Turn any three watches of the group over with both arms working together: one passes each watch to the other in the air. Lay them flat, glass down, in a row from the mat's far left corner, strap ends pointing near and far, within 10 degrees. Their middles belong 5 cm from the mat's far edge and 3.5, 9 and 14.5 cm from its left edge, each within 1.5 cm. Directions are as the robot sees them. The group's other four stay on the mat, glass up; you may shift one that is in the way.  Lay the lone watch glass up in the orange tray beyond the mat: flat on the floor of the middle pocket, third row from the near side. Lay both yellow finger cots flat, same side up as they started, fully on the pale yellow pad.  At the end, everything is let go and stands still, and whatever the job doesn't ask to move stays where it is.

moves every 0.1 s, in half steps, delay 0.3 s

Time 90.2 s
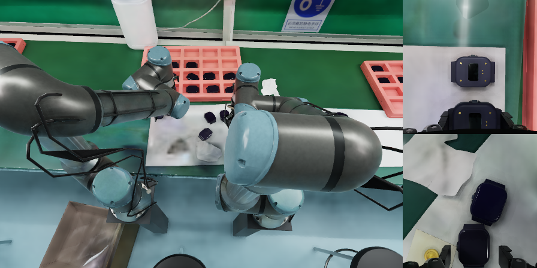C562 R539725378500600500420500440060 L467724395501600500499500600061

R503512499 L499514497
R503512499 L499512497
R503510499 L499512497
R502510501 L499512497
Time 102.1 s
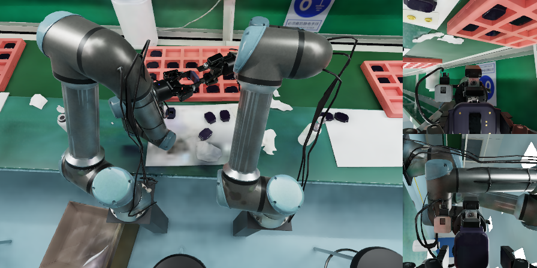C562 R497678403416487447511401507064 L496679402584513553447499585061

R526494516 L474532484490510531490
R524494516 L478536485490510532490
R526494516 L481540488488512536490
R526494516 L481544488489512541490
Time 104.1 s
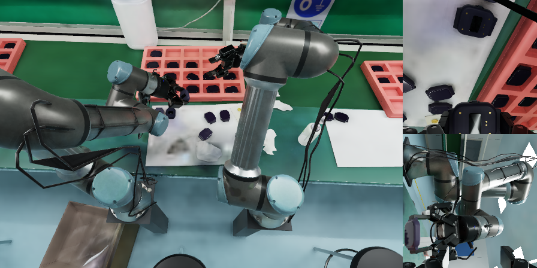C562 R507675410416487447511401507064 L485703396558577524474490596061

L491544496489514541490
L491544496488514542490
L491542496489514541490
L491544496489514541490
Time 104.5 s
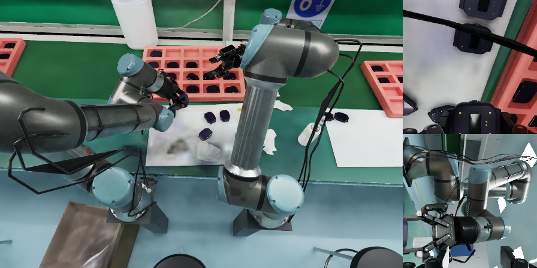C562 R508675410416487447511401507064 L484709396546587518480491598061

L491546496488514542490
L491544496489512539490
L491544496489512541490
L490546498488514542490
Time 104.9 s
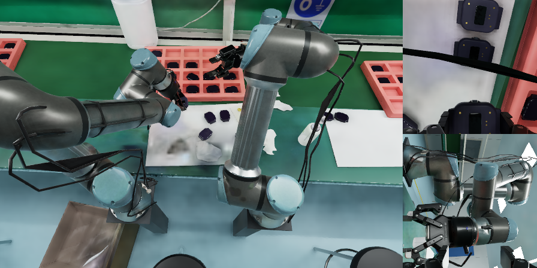C562 R508675410416487447511401507064 L483713396533594512486492599061

L492542499489512541490
L494540500488512536490
L494536498489512534490
L496538499493508525490
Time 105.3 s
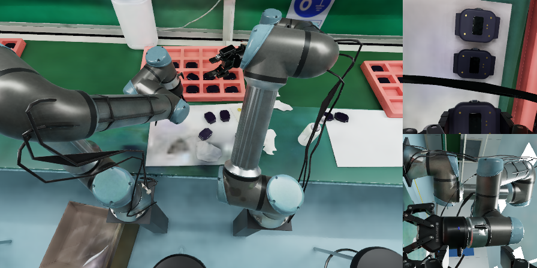C562 R508675410416487447511401507064 L481719395517598506492496600061

L498542499495506518490
L498534499498504510490
L500534500
L499536502
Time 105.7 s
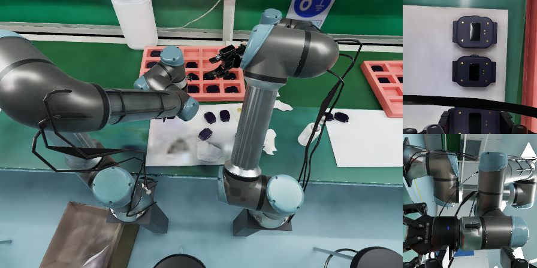C562 R508675410416487447511401507064 L481724395503600501497500600061

L500534500
L498532499
L500524500
L498518499
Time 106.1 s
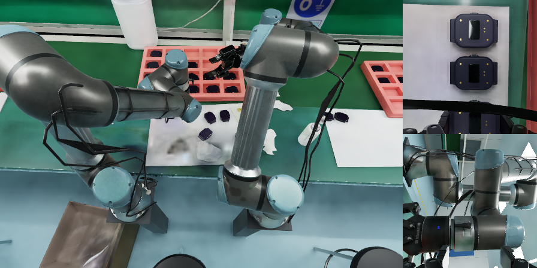C562 R508675410416487448511401507064 L481728395500600500498500600061

L500512500500500500514
L498508499500500500513
L498506499500500500513
L499504497500500500513
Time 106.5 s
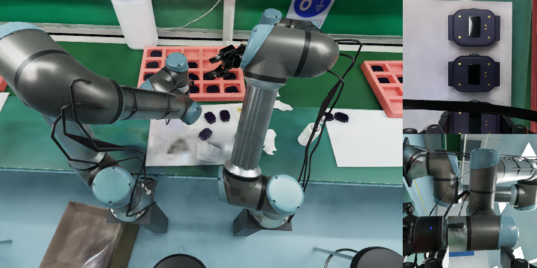C562 R508675410416487447511401507064 L481731395500600500499500600061

L499502497500500500509
hold
hold
hold
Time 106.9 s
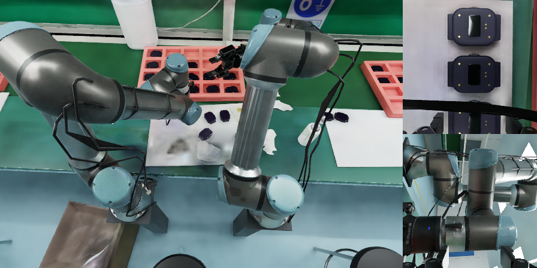C562 R508675410416487447511401507064 L481732395500600500499500600074

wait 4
R500488500 L501488503
R500478500 L501478503
R500434500 L499434502
R499394502 L501394503
R499368502 L501368503
R500354500 L500354500
R500386500 L500386500
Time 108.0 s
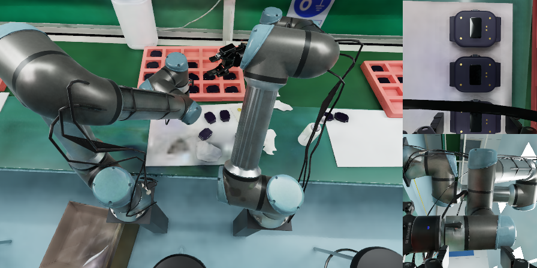C562 R508672410416487447511401507064 L481729395500600500499500600074

R498422499 L500420500
R498456499 L500454500
R500478500 L500476500
R500488500 L499488502
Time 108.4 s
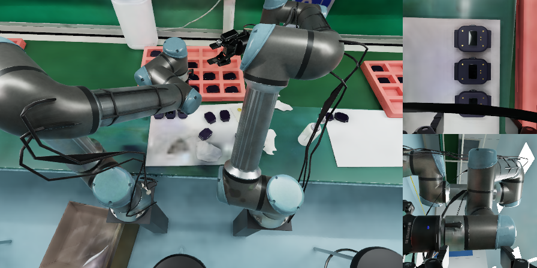C562 R508655410416487447511401507064 L481712395500600500499500600074

R500494500 L499494502
hold
hold
hold
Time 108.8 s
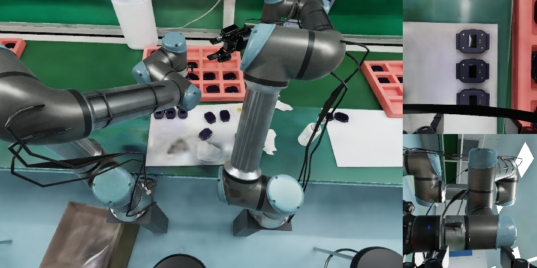C562 R507652410416487447511401507064 L481709395500600500499500600074

hold
hold
hold
hold
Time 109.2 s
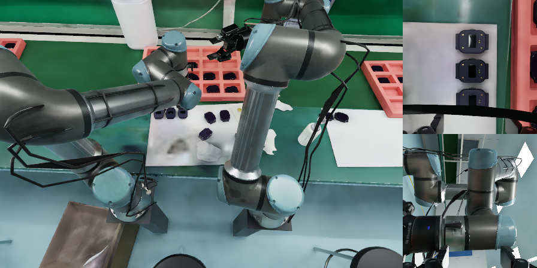C562 R507652410416487447511401507064 L481709395500600500499500600074

hold
hold
hold
hold
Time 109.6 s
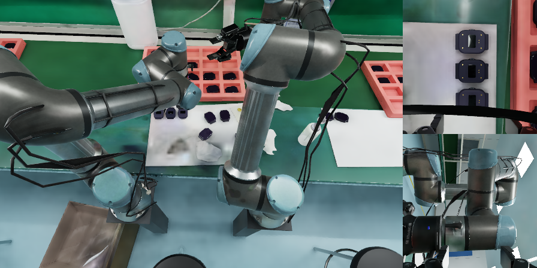C562 R507652410416487447511401507064 L481709395500600500499500600074

hold
hold
hold
hold
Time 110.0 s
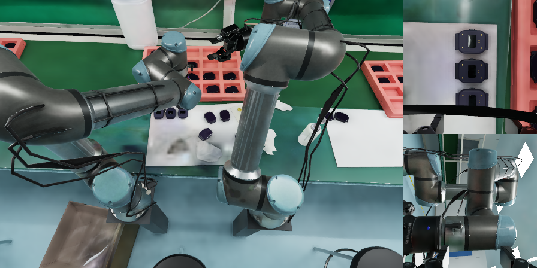C562 R507652410416487447511401507064 L481709395500600500499500600074

done
